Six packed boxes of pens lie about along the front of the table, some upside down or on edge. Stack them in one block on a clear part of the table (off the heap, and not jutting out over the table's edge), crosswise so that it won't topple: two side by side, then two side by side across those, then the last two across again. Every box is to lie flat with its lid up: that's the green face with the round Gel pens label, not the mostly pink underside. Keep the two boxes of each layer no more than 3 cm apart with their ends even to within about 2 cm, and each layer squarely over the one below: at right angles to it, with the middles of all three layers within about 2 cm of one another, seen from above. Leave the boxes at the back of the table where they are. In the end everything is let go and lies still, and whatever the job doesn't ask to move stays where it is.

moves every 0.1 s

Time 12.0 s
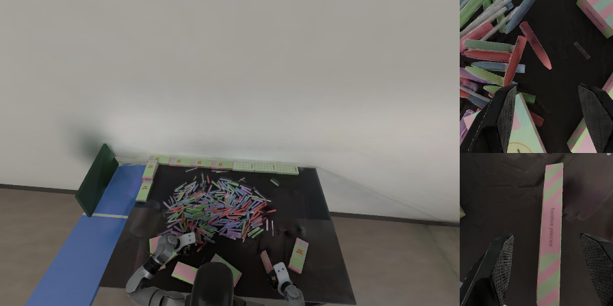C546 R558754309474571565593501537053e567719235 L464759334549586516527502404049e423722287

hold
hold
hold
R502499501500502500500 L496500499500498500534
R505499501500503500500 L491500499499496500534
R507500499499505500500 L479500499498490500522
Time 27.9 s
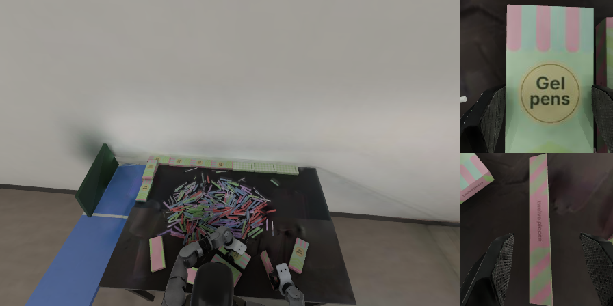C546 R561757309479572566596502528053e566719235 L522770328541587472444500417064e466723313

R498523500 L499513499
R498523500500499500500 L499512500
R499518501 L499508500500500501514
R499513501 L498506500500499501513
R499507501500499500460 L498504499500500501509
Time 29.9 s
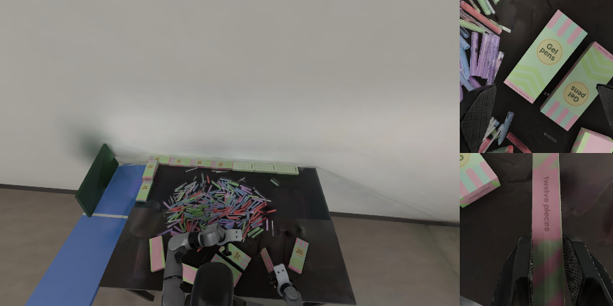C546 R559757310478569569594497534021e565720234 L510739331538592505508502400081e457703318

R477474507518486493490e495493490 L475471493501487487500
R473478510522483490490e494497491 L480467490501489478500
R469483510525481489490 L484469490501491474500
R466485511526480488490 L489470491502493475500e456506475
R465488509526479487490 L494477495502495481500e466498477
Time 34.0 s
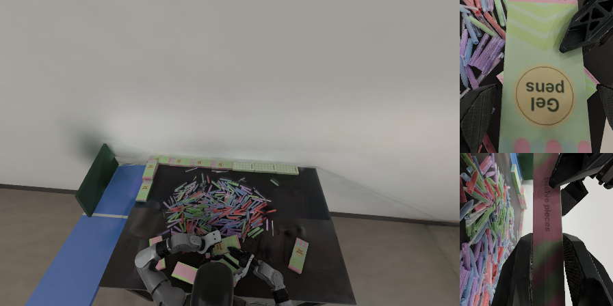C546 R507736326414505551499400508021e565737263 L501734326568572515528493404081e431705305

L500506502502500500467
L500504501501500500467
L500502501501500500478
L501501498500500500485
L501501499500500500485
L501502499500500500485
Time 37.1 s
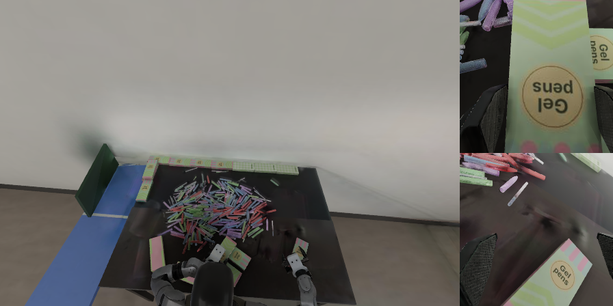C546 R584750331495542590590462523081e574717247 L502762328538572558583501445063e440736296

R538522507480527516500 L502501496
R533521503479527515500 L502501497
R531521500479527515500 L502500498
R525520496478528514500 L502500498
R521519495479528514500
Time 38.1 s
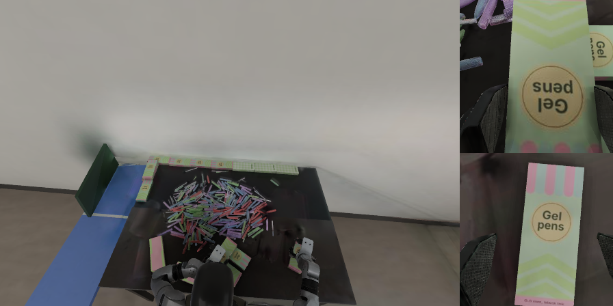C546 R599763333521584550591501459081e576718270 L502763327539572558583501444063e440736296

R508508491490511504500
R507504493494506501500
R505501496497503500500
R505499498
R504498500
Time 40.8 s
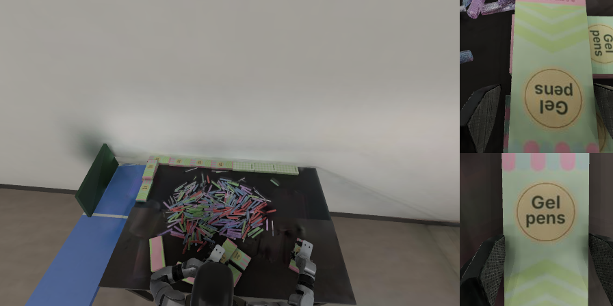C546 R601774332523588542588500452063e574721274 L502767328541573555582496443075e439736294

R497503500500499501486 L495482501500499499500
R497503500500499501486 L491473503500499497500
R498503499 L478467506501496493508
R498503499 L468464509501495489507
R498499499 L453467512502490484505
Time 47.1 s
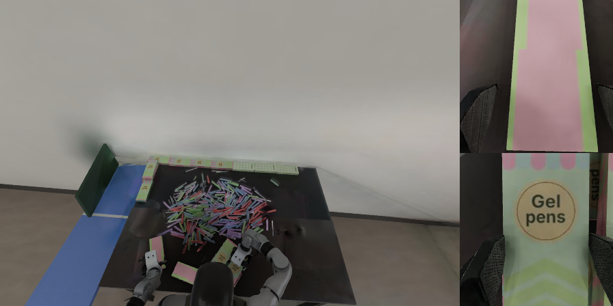C546 R520768316473587460418501557064e559711303 L420773324475572565594501535081e421721253

R504505497499499499513 L501516500
R502503497498500500510 L501508501500500500467
R502503497 L502503501501500500467
R502497498 L502500501501500500478
R502492498 L503500501501500499485
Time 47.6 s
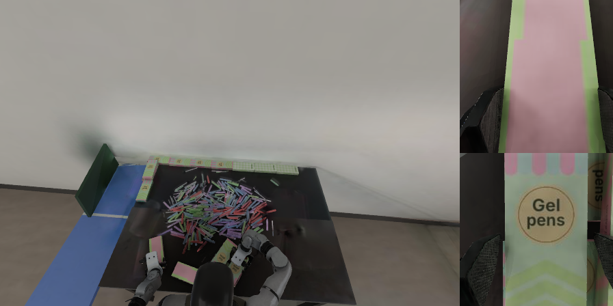C546 R520767316472587459418501557074e559710304 L419775324475572565594501535064e422723253

R501482500499503499500 L503500501500501499485
R500476500498504500500 L503500501501501499485
R496469501495510502508 L503500501
R492466502492515504508e505480498
R488468504489523505505e505482497 L502496500
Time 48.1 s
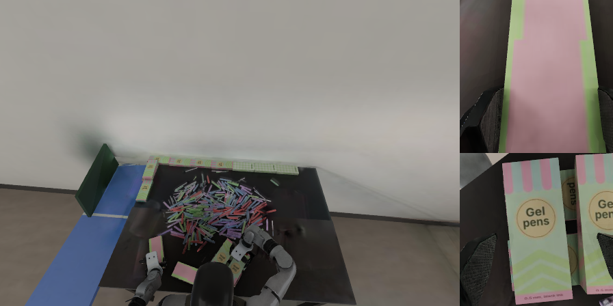C546 R519755318465584459426501567081e561704303 L420775324475572565594501535064e422723253

R487473504486527506500 L501491500
R486478505483530507500 L504481503501502499490
R486477509483530508500 L505472506502504498490
R486476512482529511500 L514467511504509495490
R487475513481528513500 L522464515505514492490
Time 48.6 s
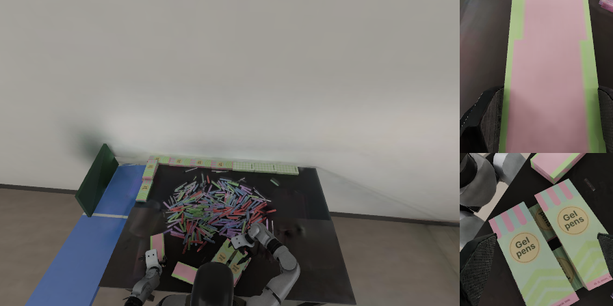C546 R513745321438568461458513590081e564701301 L423767325483572567596497528064e420718253

R488476514480527516500 L534468520508520487490
R491478516480526517500 L541471522510523483490e497497506
R492479517480525519500 L546476519511524479490e499505506
R493478518480524519500 L547478516511523477490
R494479518479523520500 L548480509510520475490
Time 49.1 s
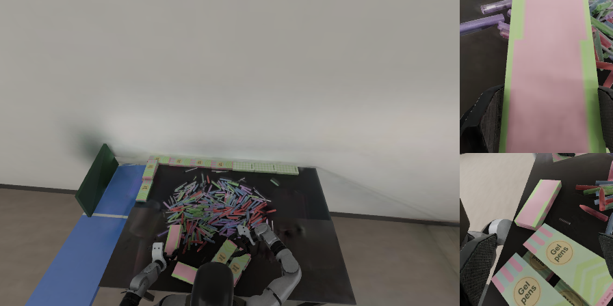C546 R508736327411537474486533593081e565704299 L442757332527561575594468492064e419717255

R496480518478522520500 L550481505510518472490
R497482518478522520500 L552481500510515469490
R498482517478521520500 L553479498511514468490
R499483516477521520500 L554478494510512467490
R500484515477520521500 L556477493509512467490
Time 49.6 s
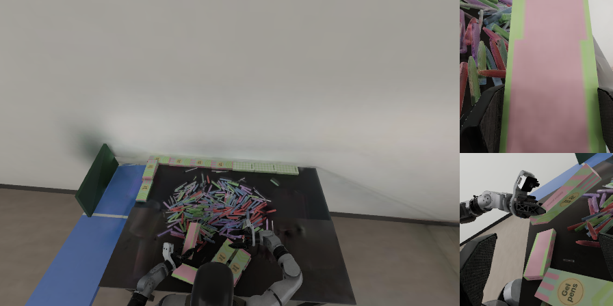C546 R508729335400503499501560580081e568709295 L465749331564529571566432468064e423726256

R501485512478520521500e509521483 L558476491508511467490
R502487511478521520500e510524479 L561474490508511466490e528537503
R504486508481521520500 L562474489507510466490e535538504
R504485506484522519500 L563474489507510467490
R506488500488524519500 L557477489505510471490
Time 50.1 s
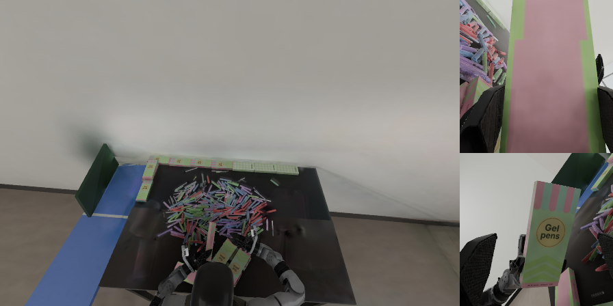C546 R509729338409479536502584555081e570722283 L490738328576485563521413455064e436741257

R508487496491525518500 L550479492504509475490
R509488493496524514500 L536486493502507482490
R509491491499522511500 L527489494502506487490
R506494491501516507500e488521466 L515493495501504493490
R503497491501511504500e486519472 L509494497501503496490
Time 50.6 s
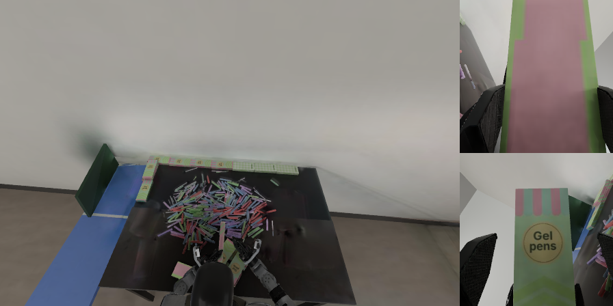C546 R513727336432467565501589546081e567734266 L502734326575468558499412453064e445747259

R501498494502505501500 L505496497
R499499494 L504496497
R497501495 L504496497
R496501494 L504495497
R496502494 L503496498
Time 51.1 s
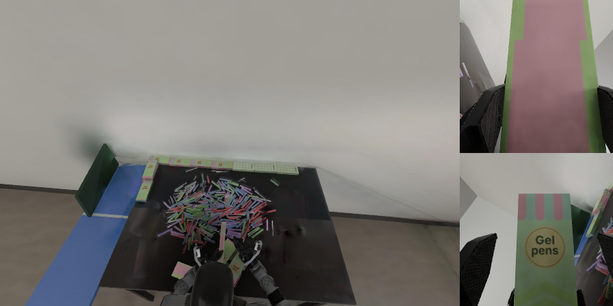C546 R514727335434465567502588548081e565737263 L502733326576468557498412453064e445747259

R497502495 L502497499
R497501496 L502497499
R498501497 L501498499
R499501498
hold
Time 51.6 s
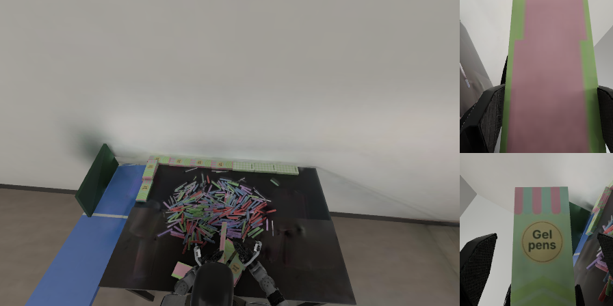C546 R513727334433466566503588548081e564737263 L503733325576467556497412452064e446747259

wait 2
R498500500
R496500500
R490500500
R486499500
R482499500501501499500e482515498
R479499500e479516498
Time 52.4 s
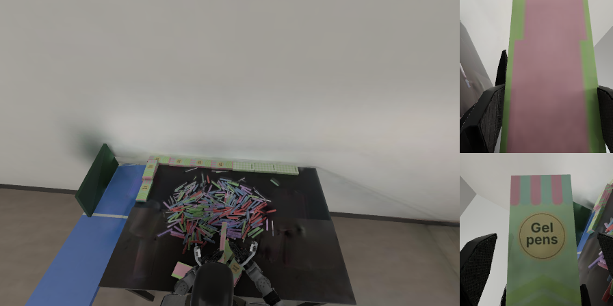C546 R508727334434466566502588548081e561740263 L503733325576467556497412452064e446747259

R480499500
R483500500
R486499499
R490499500
R494499500500501500467
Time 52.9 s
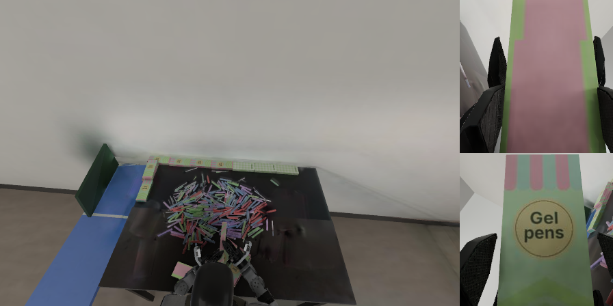C546 R502727334433467567504588548076e556744263 L503733325576467556497412452064e446747259

R497499500500501500467
R498499500500500500479
R499499500500500500486
R499499500500500500486e495503498
R499499500500500500486e495503498
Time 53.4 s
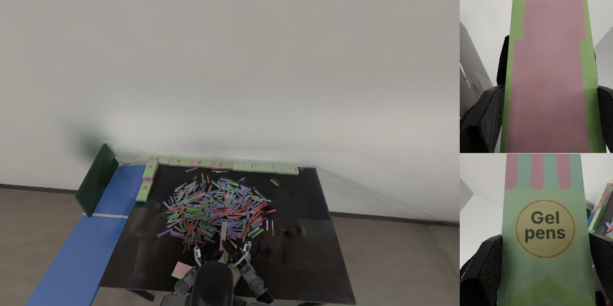C546 R502727335434467567504588548063e555744263 L503733325576467556497412452063e446747259

L500500500500500500520
L501501500500500500520
L500501500500500501515
R500499500
R502499499 L496501500
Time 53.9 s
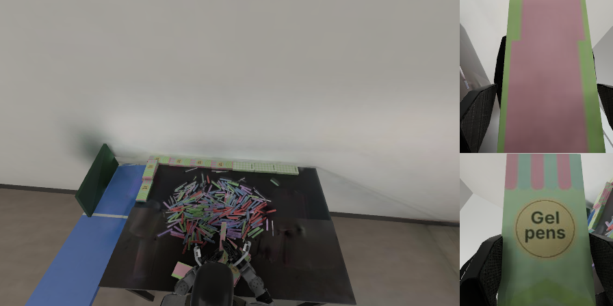C546 R501727335434467567504588547063e555744263 L503732325576466556497413452081e445747259

R505500499501499499490 L492501500
R509503499502498494490 L483502500501501502500
R512506500503497490490 L477501500502502502500
R513509500504495483490 L471505498505505506500
R512511501505494478490 L468509498507507509500
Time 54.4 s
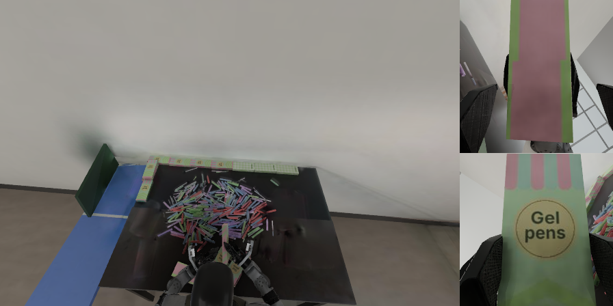C546 R505730333425477562516584551063e560740264 L495734324581469550500415447081e439744260

R511515501506493473490e521483511 L469513496511510514500
R509517502507492470490e517483513 L471514495514512517500
R509519502508492467490 L474518493517514521500
R510520503508492466490 L475520493518515523500
R510520503508493467490 L475520493518515523500
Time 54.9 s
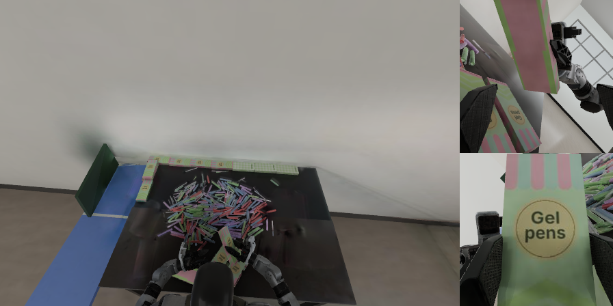C546 R507738333414510550544564563063e569731270 L485741320596483524506430429081e428736267

R510518503508493467490 L474520493519515523500
R509520502508492467490 L474519493519515523500
R510520502507492466490 L474520493519515523500
R511521502507493466490 L474520493519515524500
R512521503508493466490 L473520494520515524500
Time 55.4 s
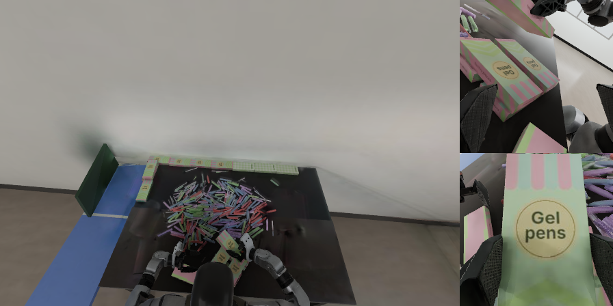C546 R510746332422548540558531575063e573722278 L475749316599511497503455411081e424730273

R511523503507494469490 L473519494520515524500
R512524504507494471490 L473519494520516523500
R511524504505496477490 L473519494520516524500
R510523504504498482490 L472519495520516524500e491480507
R507518505503500489490 L472518496520515523500e490478505
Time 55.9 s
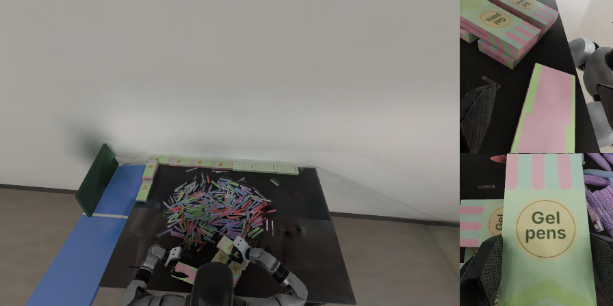C546 R512756331439571536556506583063e572719284 L465757311587546480488480403081e421725276

R505512506503501494490 L473517496520515522500
R504504507503502498490 L478514498518513518500
R504500508502502499490 L480512499516511517500
R504498508 L485507501512508512500e495483502
R504498508 L488504503509505509500e495482503
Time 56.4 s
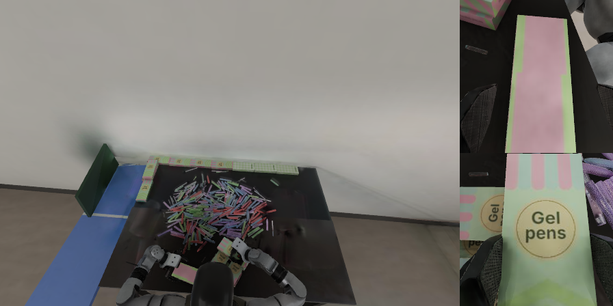C546 R513759331442573536555503583063e571720284 L458764308569568476471496404081e419719277

R503497508502502500490 L492501504506502505500
R503496508502502500490 L496499505504499501500
R502496506 L496497507503498501500
R501496505 L496496507502498501500
R501498503 L496496507502498501500
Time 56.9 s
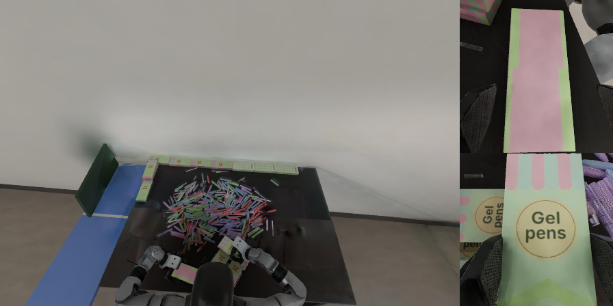C546 R513759332442573537556502582063e571720284 L457764308567570476469497405081e418717277

L495496507503498501500
L497496507503498500500
L498497506
L499499502
hold
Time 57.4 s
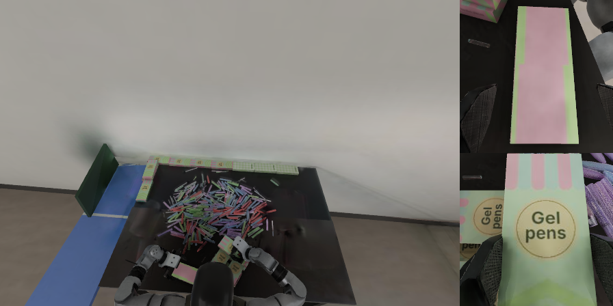C546 R514758333442572538557502582063e571720285 L456764309567571479471499404081e418716277

hold
hold
hold
R500502500 L499504500
R500504500 L500507500
R500508499 L500515500
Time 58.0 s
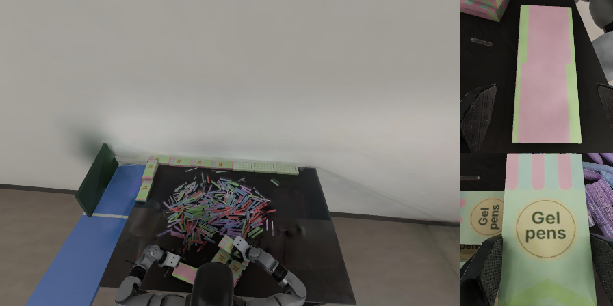C546 R514759333443572539557501582063e571720284 L456765310568570480472500404081e418717278

R500513497 L500521499
R499515497 L500525499e505512507
R499515498 L499526499e505511508
R499512498 L499522498499500502500
R499509497 L500517497
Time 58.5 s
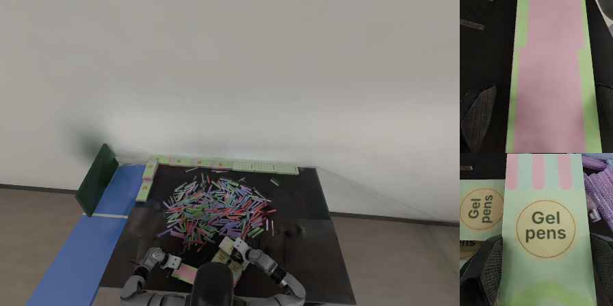C546 R514763333443572539557501582063e571722283 L456773310568571480472500404081e420722280

R498505497499500500514 L499509497499501501467
R498504497499500501513 L501505498499501500467
R498503497499499501510 L501503498499501500478
R499503497 L501503498499501501486
R500499497 L501502498499501501486e499496504
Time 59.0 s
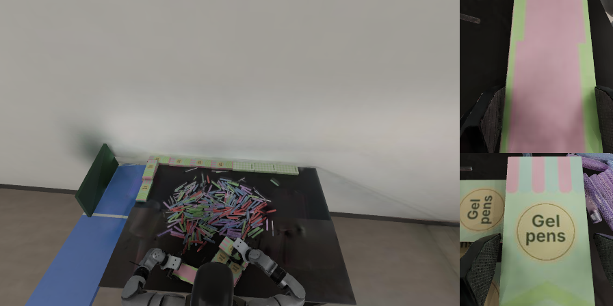C546 R514764333442571539557501582075e571722283 L456774310568571480472500404063e421723280

R500494497 L501502498499501501486e499495505
R499484497498500501500 L501502498
R498475497498501504500 L501502498
R498468497498502511508 L501498498
R497465498497502516507 L501493498
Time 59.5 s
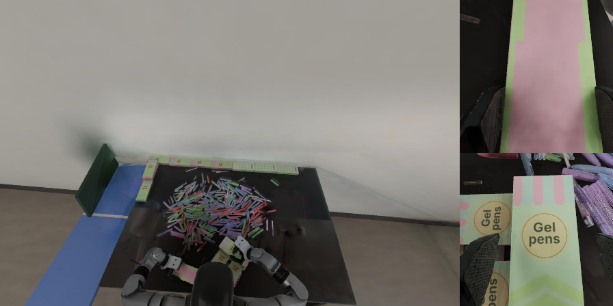C546 R515756333439569540559505581079e572720282 L456774310567571479472499404063e420721281

R496465499496503524505 L503482499499499498490
R494466499496503530500 L505473502498498496490
R496468501496505534500e502515478 L512465506496495490490
R496467503497506536500e498519479 L517462507493493486490
R497466503497506536500 L524463509489489480490
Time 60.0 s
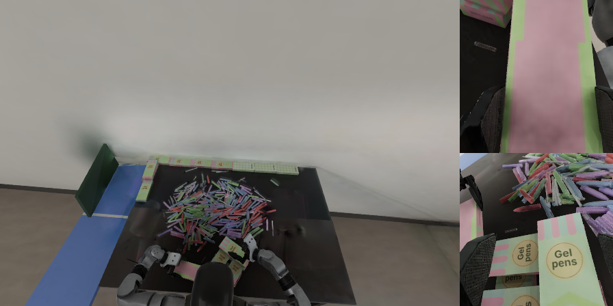C546 R513744332418538542555535576081e573724274 L460764311575563479478494403063e419717280

R499467503497506535500 L528465511486487477490
R498467502497505536500 L532468513485485474490
R498469501496505536500 L533468514485484473490
R499470501496505536500 L533469514484483472490
R500470500496505536500 L532469514483483472490
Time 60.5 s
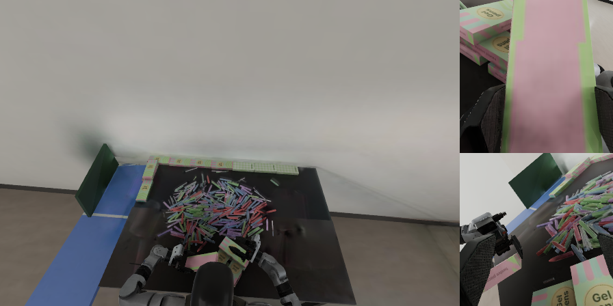C546 R512731334413495550536562570081e569732268 L473752315596527489496475403063e420720280

R500471500496505536500 L532469514483484472490e503509500
R501472499495505535500 L531469514484484472490
R501476499495504531500 L532470513483484472490
R500479498496503526500e478518491 L532470513483484472490
R499484497498501519500e481514494 L531470513483485473490
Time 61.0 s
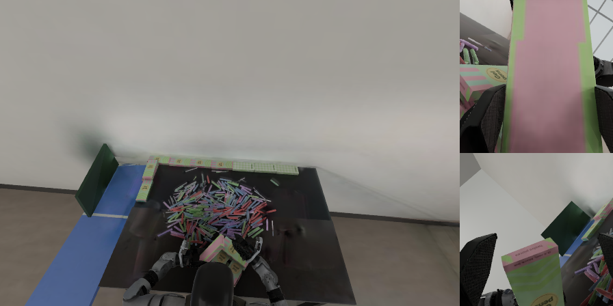C546 R513721335429460558511575566081e561740264 L487741320598488512505450414063e423727278

R498489497498500514500 L531470512484485473490
R498494497499499507500 L531471512484485473490
R497497496499498504500 L530471511484485473490
R497498496499498502500 L526474509486487476490
R498499496499498502500 L522477507488490479490e527527490
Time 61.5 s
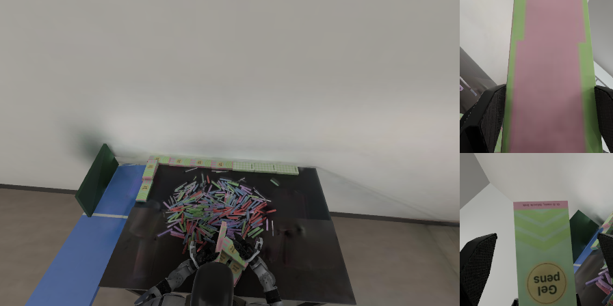C546 R513719335432455558507575565081e557743263 L499730326582461541501428430063e430738274

R497499496499498502500 L516483504492494486490e522519493
R497499496499498502500 L512487501496496490490
R497499496 L508492498499499496490
R498500497 L506493496
R498500499 L505495495
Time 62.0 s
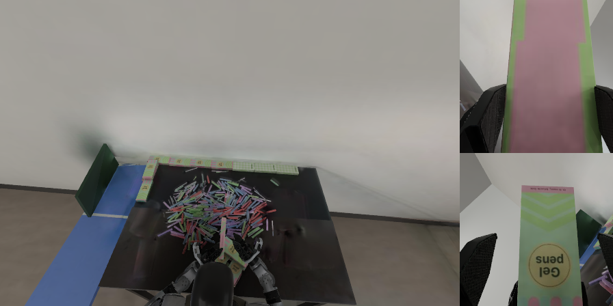C546 R513719334432455558505576565081e557743263 L502728328574456550498423436063e436743271

R499500499 L505495494
L505495495
L505495495
L504496496
L502497497
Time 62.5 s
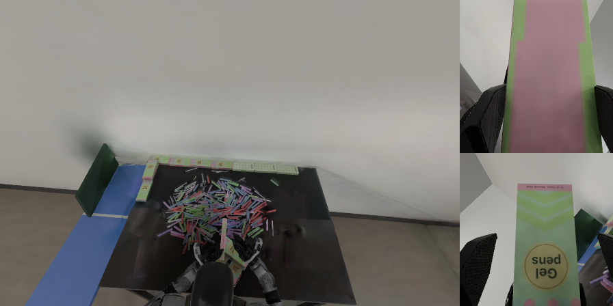C546 R513719334432455558504576565081e557743263 L503727327575455549497424436063e436743271

L501497499
hold
hold
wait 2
R498500500
R496500500
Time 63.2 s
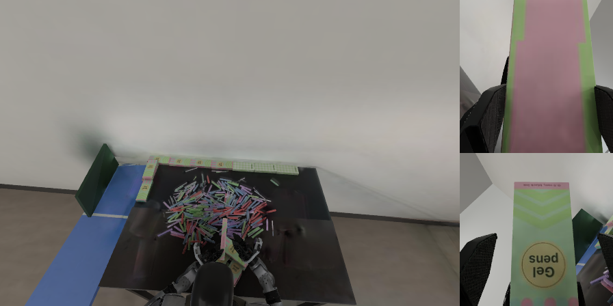C546 R512719334432454558504576565081e557743263 L503726326575455548496424435063e436743271

R491500501
R488500502
R483500502
R480500501
R480500501
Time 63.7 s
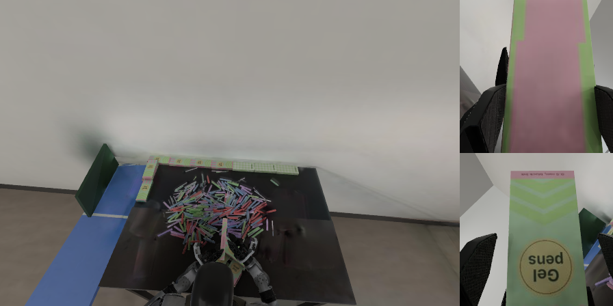C546 R507719334433454558503577564081e554745264 L503726326575455548496424435063e436743271

R482500501
R487500501
R490500501
R494500500502500498467
R496500500502500499467
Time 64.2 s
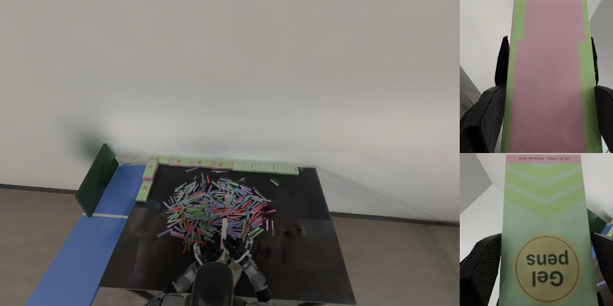C546 R502719334432454558503576565067e551746265 L503726326575455548496424435063e436743271

R498500500502500499479
R498500501501500499485
R498500500501500499485
R498500501501500499485
L500501500500500500520
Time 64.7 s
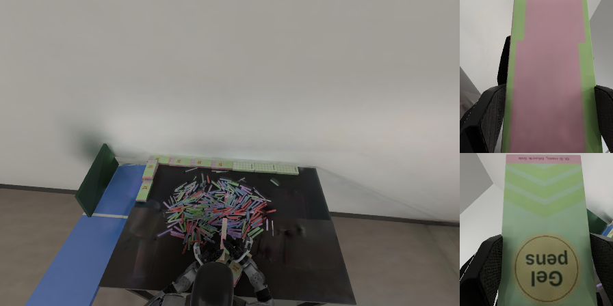C546 R502719335432454557504576565063e551746265 L503726326575454548496424435065e436743271

L500501500500500500520
L501501499500500500515
hold
R503500499 L496501500
R505500499500500499490 L492501500
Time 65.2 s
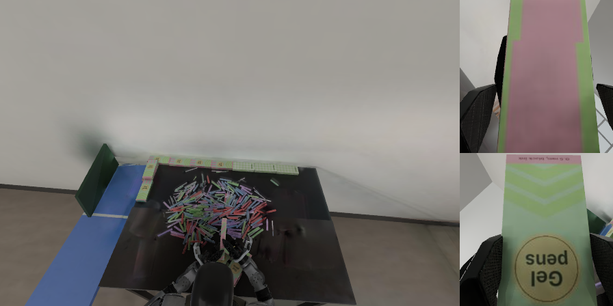C546 R502719335432455557505575565063e552745266 L502726326575454548496425434081e435743271

R508504497501499494490 L481504500500500502500
R510507495501499490490 L472506501499499503500
R509512492502497483490 L460511500500498507500
R507515489503496478490 L452515499501496509500
R504519487504496471490 L445523499501495513500
